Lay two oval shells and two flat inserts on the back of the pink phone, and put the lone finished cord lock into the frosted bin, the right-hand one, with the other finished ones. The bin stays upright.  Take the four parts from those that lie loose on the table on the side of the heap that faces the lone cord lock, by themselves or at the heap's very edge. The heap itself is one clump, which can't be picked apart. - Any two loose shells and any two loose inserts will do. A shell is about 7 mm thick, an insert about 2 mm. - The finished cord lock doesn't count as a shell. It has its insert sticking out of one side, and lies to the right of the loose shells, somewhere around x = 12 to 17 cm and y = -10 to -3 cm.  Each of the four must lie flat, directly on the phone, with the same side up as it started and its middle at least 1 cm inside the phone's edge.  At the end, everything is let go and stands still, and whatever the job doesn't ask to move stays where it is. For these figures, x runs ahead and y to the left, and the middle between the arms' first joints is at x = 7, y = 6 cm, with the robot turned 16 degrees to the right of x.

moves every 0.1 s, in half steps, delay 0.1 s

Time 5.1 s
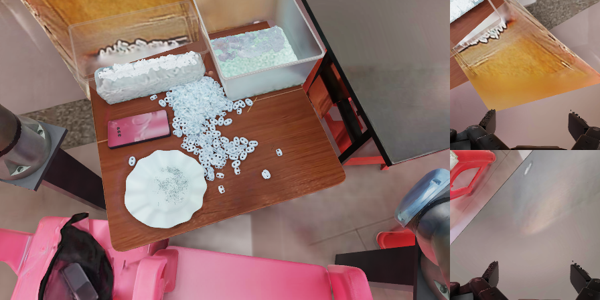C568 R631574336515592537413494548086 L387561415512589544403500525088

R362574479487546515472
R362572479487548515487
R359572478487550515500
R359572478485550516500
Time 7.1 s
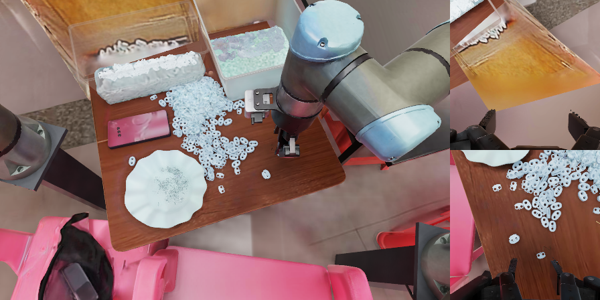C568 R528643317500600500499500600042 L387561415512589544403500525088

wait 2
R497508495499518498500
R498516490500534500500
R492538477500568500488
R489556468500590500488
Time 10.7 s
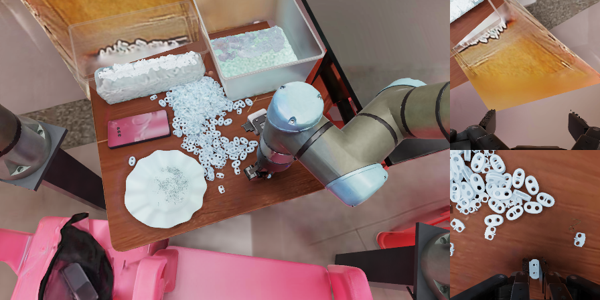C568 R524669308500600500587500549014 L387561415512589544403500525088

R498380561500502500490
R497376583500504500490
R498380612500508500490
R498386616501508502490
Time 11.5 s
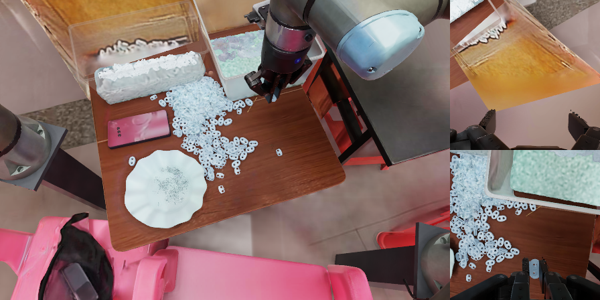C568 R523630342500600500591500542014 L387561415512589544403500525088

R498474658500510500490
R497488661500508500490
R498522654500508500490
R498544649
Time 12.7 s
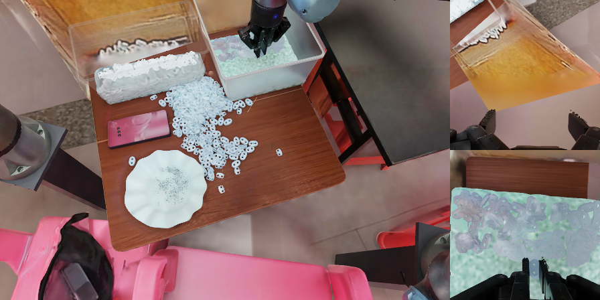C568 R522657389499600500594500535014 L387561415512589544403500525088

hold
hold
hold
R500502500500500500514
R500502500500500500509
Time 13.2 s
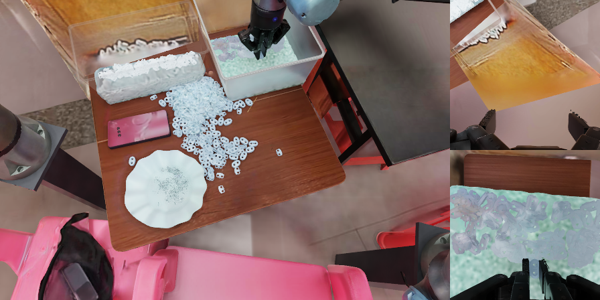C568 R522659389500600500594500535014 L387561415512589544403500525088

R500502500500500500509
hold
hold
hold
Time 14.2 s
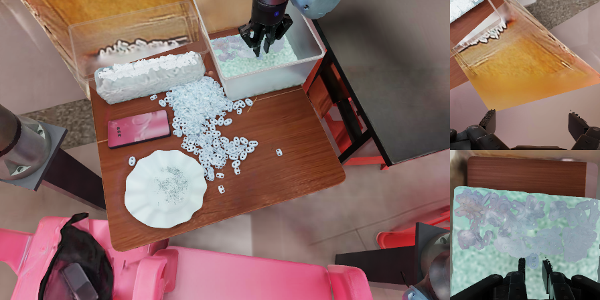C568 R522652388500600499594500535023 L387561415512589544403500525088

R495350480500504500500
R483370433500506500511
R474402395500508500511
R467452356500508500510
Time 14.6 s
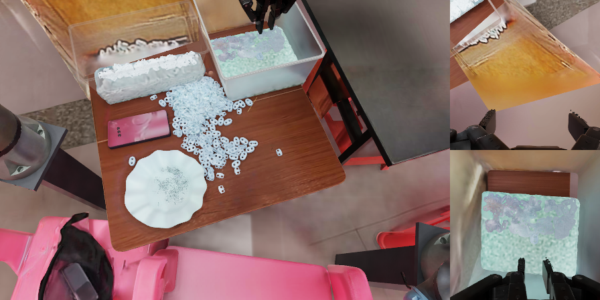C568 R521629381500600499595500533029 L387561415512589544403500525088

R466476350501508502500
R466506344501508502500
R466514345503510501500
R467540352502510499500
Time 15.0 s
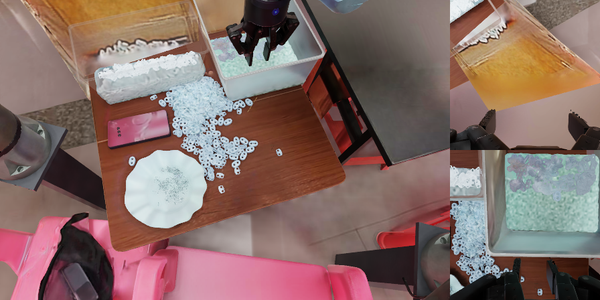C568 R515626354499600499596501528034 L387561415512589544403500525088

R469558360502510499500
R473586373500508500500
R475598381500508500500
R477616396
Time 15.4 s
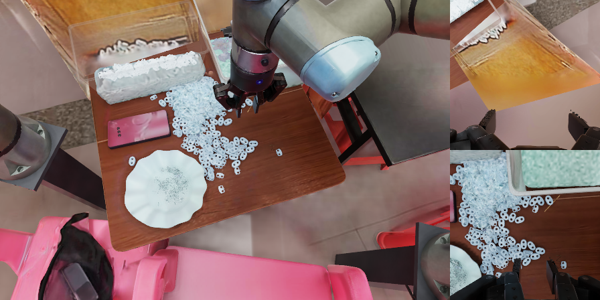C568 R510638330500600500598500522034 L387561415512589544403500525088

R480626406500504500500
R487624435
R491616458
R497584484
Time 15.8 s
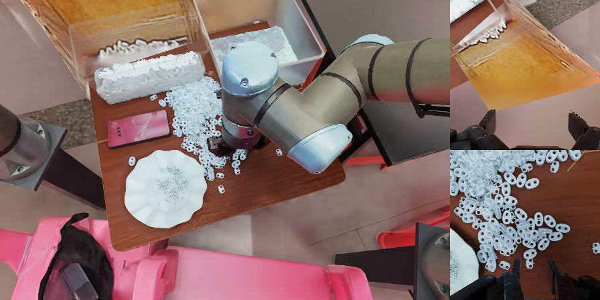C568 R506657315500600500598500520034 L387561415512589544403500525088

R498562492
R500526500
R500512500
hold
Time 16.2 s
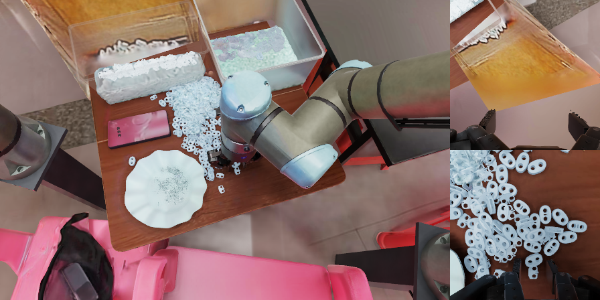C568 R506670313500600500598500520034 L387561415512589544403500525088

hold
R500502500
R501504502
R499506503
R501508502
R500510500
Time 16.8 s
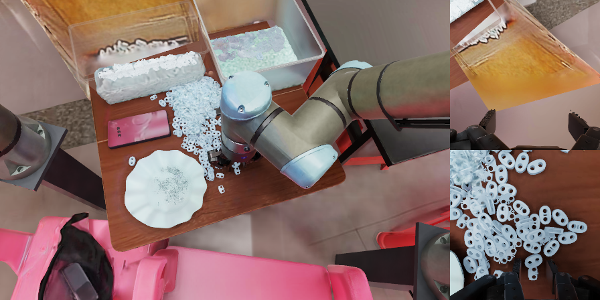C568 R506670313500600500598500520034 L387561415512589544403500525088

R500510500
R500508500
R500504500
hold
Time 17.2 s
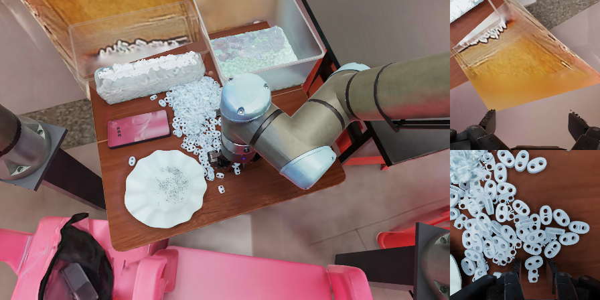C568 R506672313500600500598500520034 L387561415512589544403500525088

hold
R500502500500502500466
R500502500500502500466
R500502500500502500468
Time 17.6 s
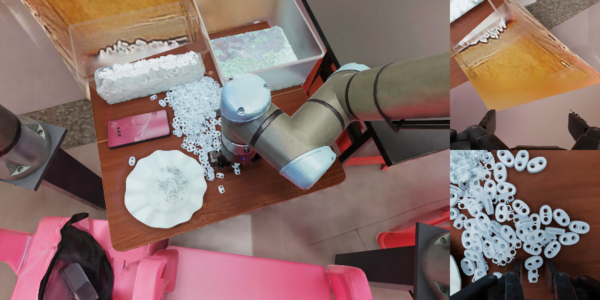C568 R506672313500600500598500519028 L387561415512589544403500525088

R500502500500500500477
R500500500500500500477
R500500500500500500477
R500488500
R500474500
R495440503
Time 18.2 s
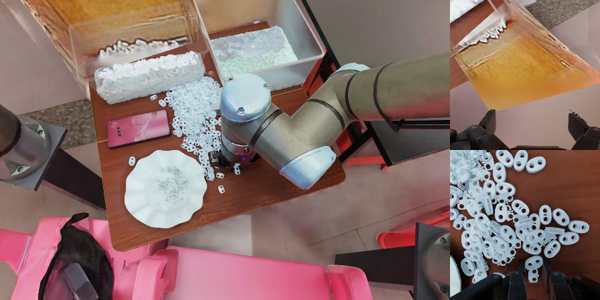C568 R506671313500600500598500519023 L387561415512589544403500525088

R486416504
R442416517
R402434527
R365466538
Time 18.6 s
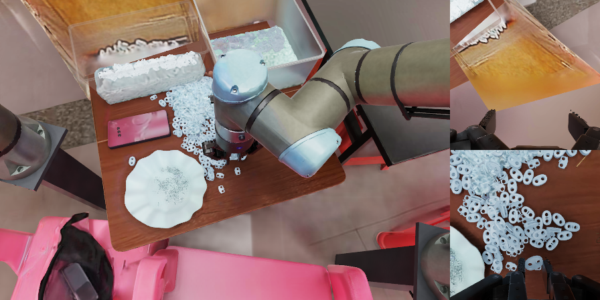C568 R500658315500600500598500519023 L387561415512589544403500525088

R360488536
R354502538
R356500537
R356500537
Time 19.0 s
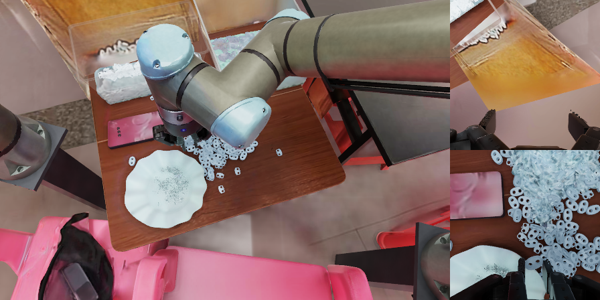C568 R475656322500600500598500519023 L387561415512589544403500525088

R356500537
R356504537
R359508538
R389534528
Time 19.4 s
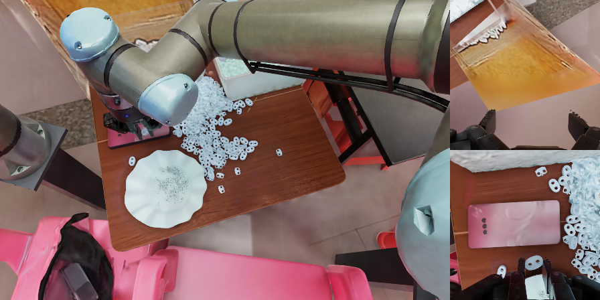C568 R452655328500600500598500519023 L387561415512589544403500525088

R423558519
R466562507
R485546505
R498524501
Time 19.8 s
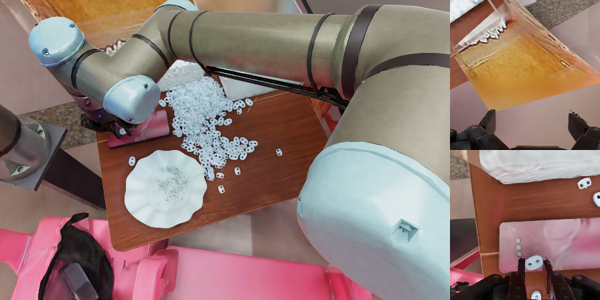C568 R436664332500600500598500519023 L387561415512589544403500525088

R502512499
hold
hold
hold
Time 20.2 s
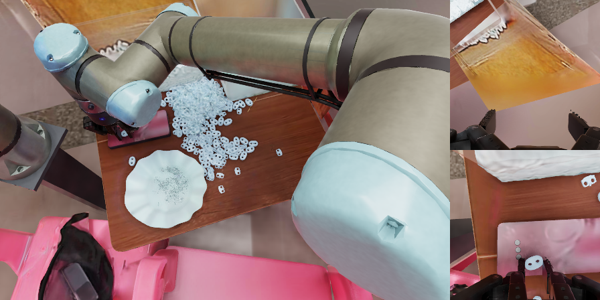C568 R436667332500600500598500519023 L387561415512589544403500525088

hold
R498502501
R498506501
R498510501
R500514500
R500512500500500500514
R502508499499500498509
R502504499499500498509
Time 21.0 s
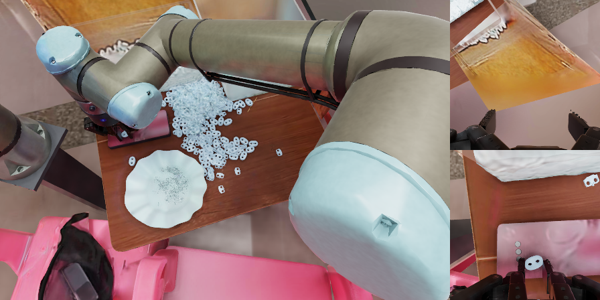C568 R436668332499600500598501519027 L387561415512589544403500525088

hold
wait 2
R500486500
R500470500
R521438499500486500500
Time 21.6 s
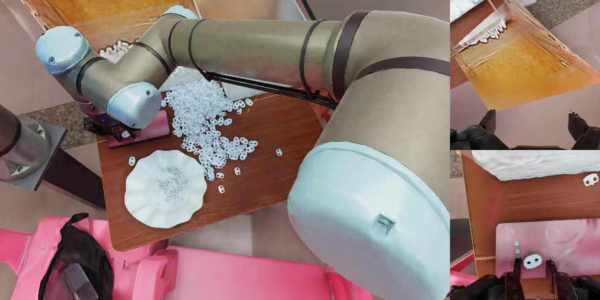C568 R436668332500600500598500519032 L387561415512589544403500525088

R544416499501474502500
R598434498501446502493
R636464497500432500493
R662490496500410500494
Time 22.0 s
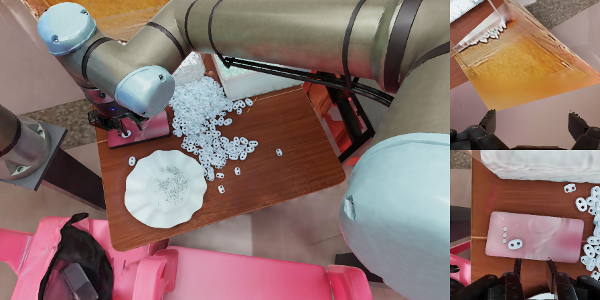C568 R447657331500600500592500539029 L387561415512589544403500525088

R662492496500400500500
R662496496501390502500
R662496496500390500500
R662498496500394500500
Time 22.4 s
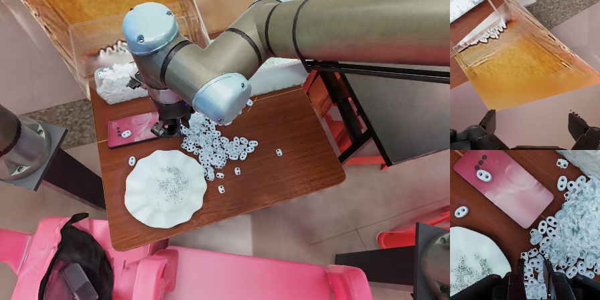C568 R477656330500600500551500586026 L387561415512589544403500525088

R660496497500400500500
R660502497500414500500
R659508495500428500500
R620544496500456500500
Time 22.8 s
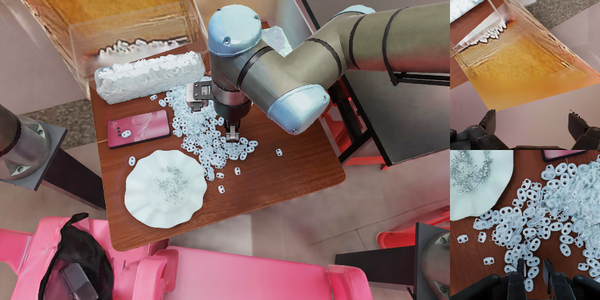C568 R506656329500600500493500600026 L387561415512589544403500525088

R581572497501474502500
R533578500500492500500
R517560499
R500528500
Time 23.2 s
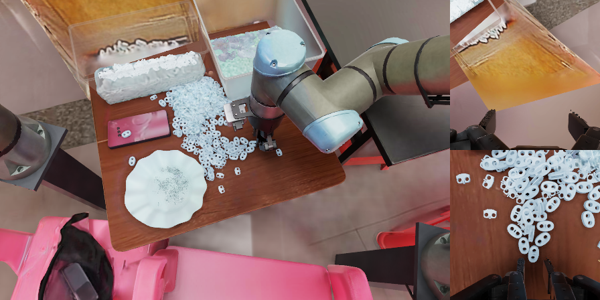C568 R520667329500600500477500597026 L387561415512589544403500525088

R500512500
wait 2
R500502500
R500506500
R500508500
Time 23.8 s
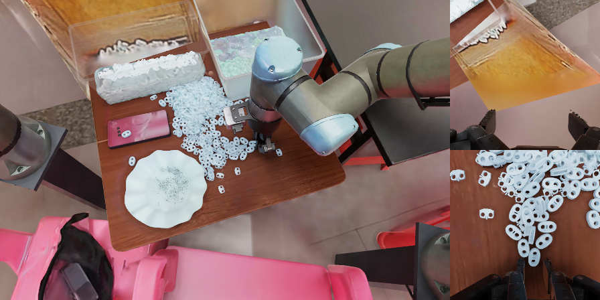C568 R520670329500600500477500597026 L387561415512589544403500525088

R500508500
R502508499
R502508499
R501508497
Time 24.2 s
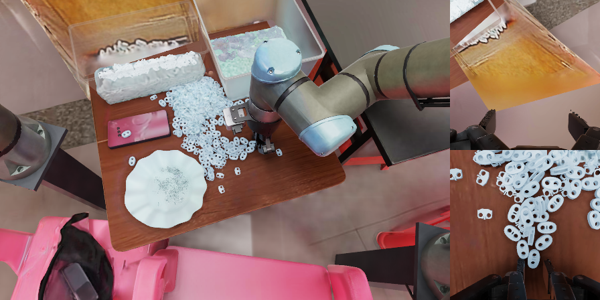C568 R520671329500600500477500597026 L387561415512589544403500525088

R500504500
hold
hold
R500500500500500500475
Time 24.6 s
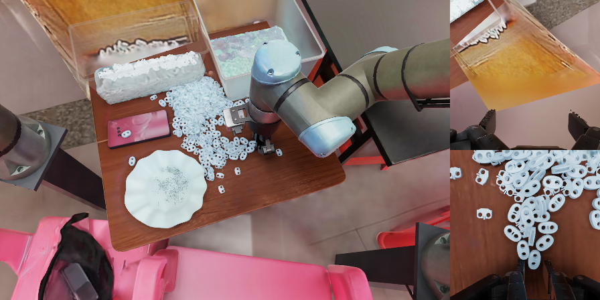C568 R520672329500600500477500597026 L387561415512589544403500525088

R500500500500500500475
R500500500500500500476
R500500500500500500488
R500500500500500500488
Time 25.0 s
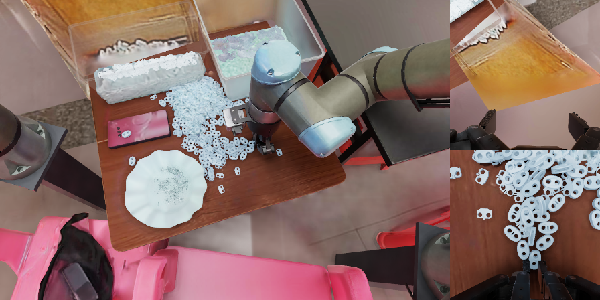C568 R520672329500600500477500597013 L387561415512589544403500525088

R500500500500500500488
R500486500
R500472500
R492436502
R484412503
R434416511
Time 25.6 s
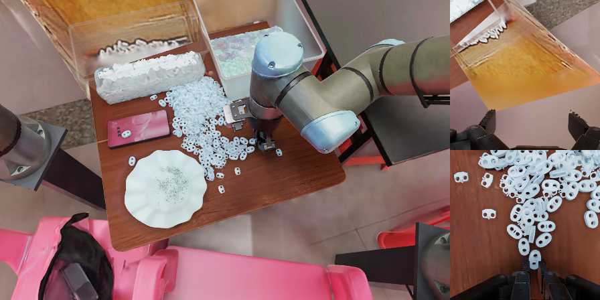C568 R519665329501600499477501597013 L387561415512589544403500525088

R391440518
R355474525
R352490524
R348502526
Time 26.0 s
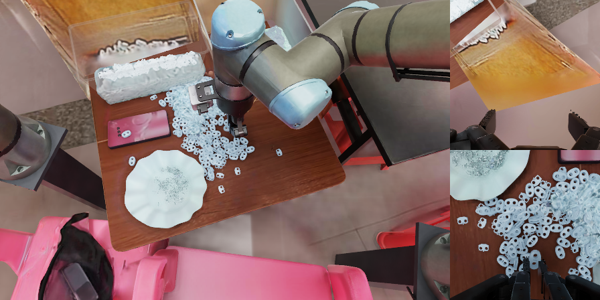C568 R500655332500600500477500597013 L387561415512589544403500525088

R347500524
R347500524
R347500524
R350504525
